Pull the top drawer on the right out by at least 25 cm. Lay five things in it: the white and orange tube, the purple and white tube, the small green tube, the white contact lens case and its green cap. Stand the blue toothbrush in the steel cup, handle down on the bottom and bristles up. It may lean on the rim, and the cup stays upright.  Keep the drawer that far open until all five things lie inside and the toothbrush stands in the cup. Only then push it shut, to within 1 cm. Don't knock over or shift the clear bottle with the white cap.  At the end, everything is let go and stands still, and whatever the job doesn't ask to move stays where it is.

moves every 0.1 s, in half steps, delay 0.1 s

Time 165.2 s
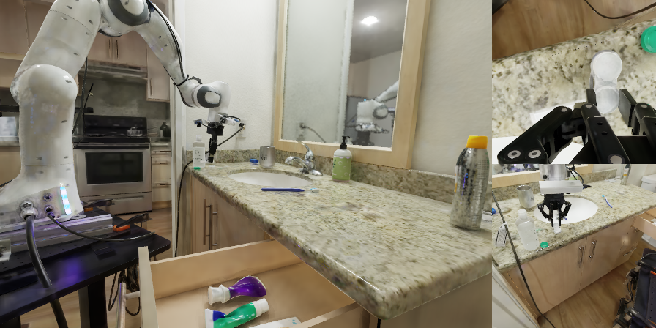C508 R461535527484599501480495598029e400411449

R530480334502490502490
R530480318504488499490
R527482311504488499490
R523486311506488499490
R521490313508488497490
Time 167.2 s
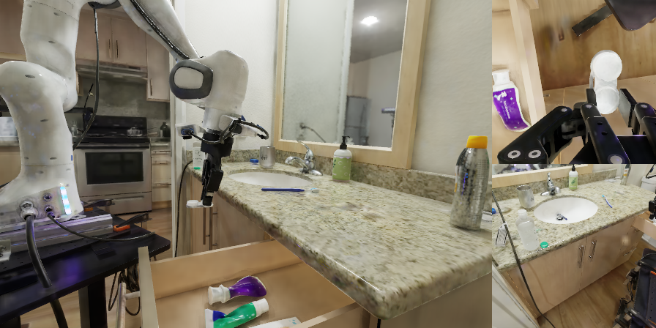C508 R478545393481598500469495595029e403403413

R525562329503490495490
R525566327503492495490
R524572337503492494490
R522576348503492494490
R522590384503492494490
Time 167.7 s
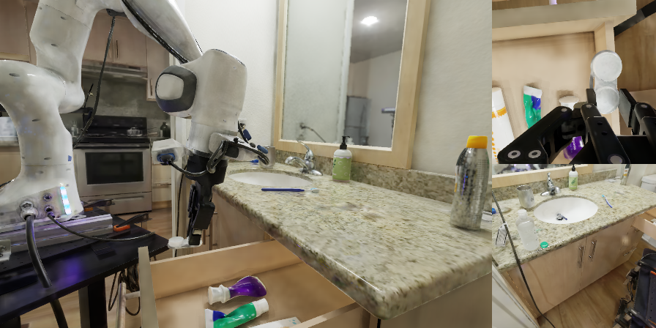C508 R478554364481598499467494594029e415409408

R525602416503492494490
R528612456503494494490
R530618482503494494490
R529600494503496494490
R528580496503496494490
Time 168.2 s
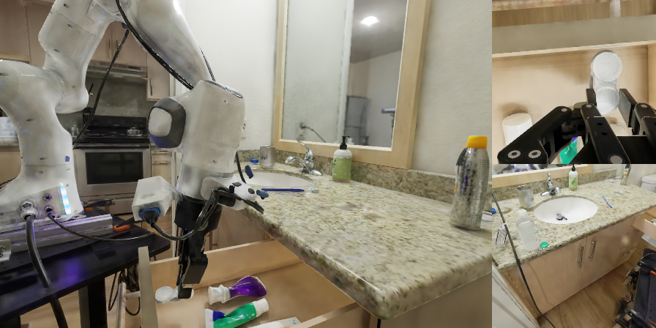C508 R477572348481598499465494593029e428422401

R525550494503496494490
R525526493505496491490
R524512495505498489490
R522506495505498489490
R520504497505498491490
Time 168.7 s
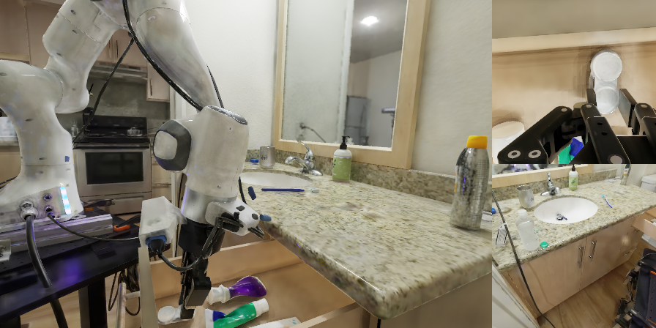C508 R478579347480598498464494593029e433428400

R518506500505498491490
R516504498505498493490
R510504499503498495490
R504504497
hold
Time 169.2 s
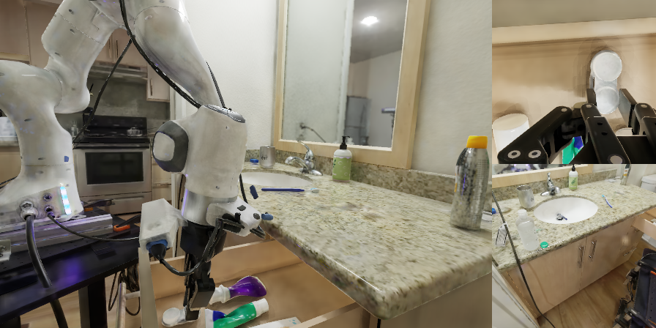C508 R480580347483599500463494593029e433428398

hold
hold
hold
hold
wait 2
R500498500498500500514
